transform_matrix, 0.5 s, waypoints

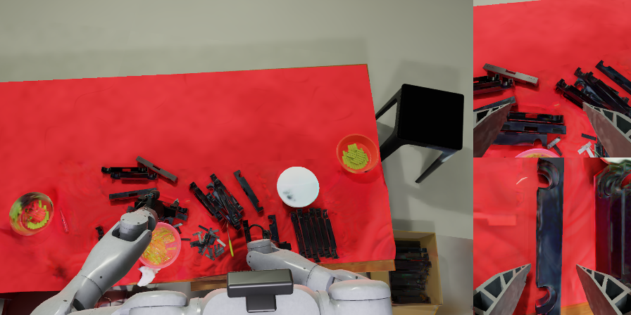R 210 -108 39, 19 -31 -93, 7 -94 33, 50. L 375 281 223, 58 -19 -79, -27 -96 4, 83. Camera 49 30 1524, 34 0 -94, -6 -100 -1
right matrix: 0.979 0.066 0.194 0.210 0.124 -0.943 -0.309 -0.108 0.163 0.326 -0.931 0.039; gripper: 0.050
left matrix: 0.769 -0.270 0.580 0.375 -0.192 -0.962 -0.194 0.281 0.610 0.038 -0.791 0.223; gripper: 0.083

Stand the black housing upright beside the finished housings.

right matrix: 0.985 0.057 0.162 0.239 0.134 -0.846 -0.516 -0.101 0.108 0.530 -0.841 0.041
